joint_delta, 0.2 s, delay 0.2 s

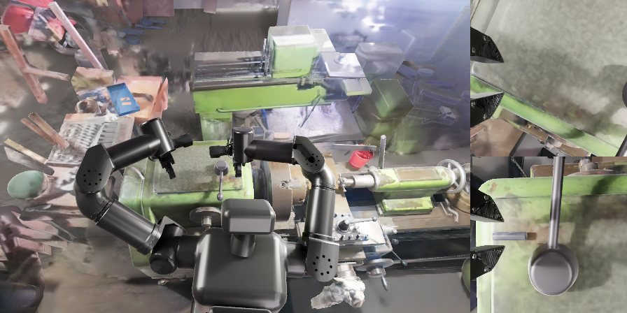R joints -114 -7 106 -90 -53 65 54, 450 33 64, 1 0 -100, 99 14 1, 30. L joints 21 129 30 -117 77 67 -41, 385 337 117, 0 0 -100, -84 -55 0, 39. Camera -200 23 1154, 56 2 -83, 7 -100 2

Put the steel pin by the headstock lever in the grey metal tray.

R515515505523507491500501 L500500500500500500500501
